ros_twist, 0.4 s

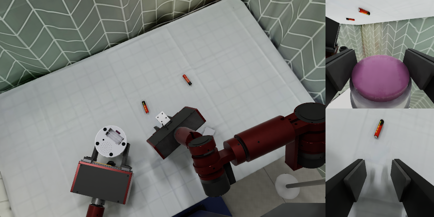R 403 -20 53, 48 6 -88, 24 -97 6, 37. L 409 140 96, 77 -64 7, 64 77 0, 70. Camera 210 87 858, 29 -15 -95, -46 -89 0

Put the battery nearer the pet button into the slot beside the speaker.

right_twist: {linear: {x: 0.161, y: 0.040, z: -0.030}, angular: {x: 0.13, y: -0.37, z: -0.37}}
right_gripper: {position: 0.036}
left_twist: {linear: {x: 0.000, y: 0.000, z: 0.000}, angular: {x: 0.00, y: 0.00, z: 0.00}}
left_gripper: {position: 0.030}
